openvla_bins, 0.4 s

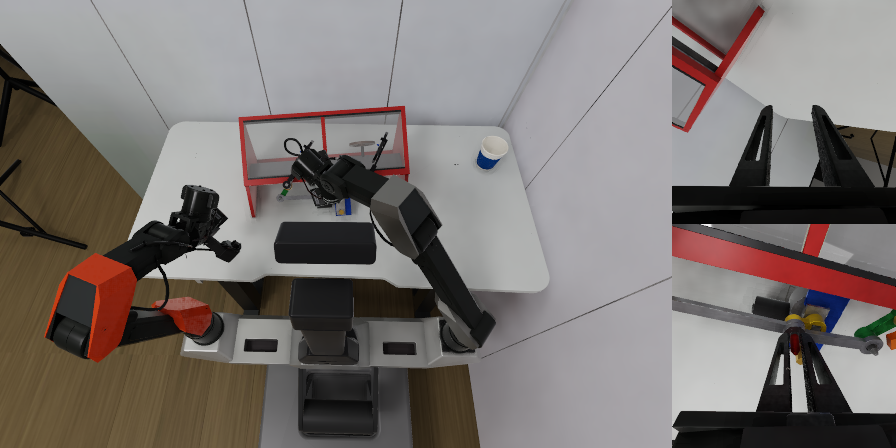R -11 -76 949, -2 -1 100, 94 -33 1, 9. L -311 -12 887, 2 -17 99, -71 69 13, 33. Camera 892, -2 -48 -87

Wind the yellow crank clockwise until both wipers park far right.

127 127 126 129 127 129 51 128 128 128 128 128 128 81
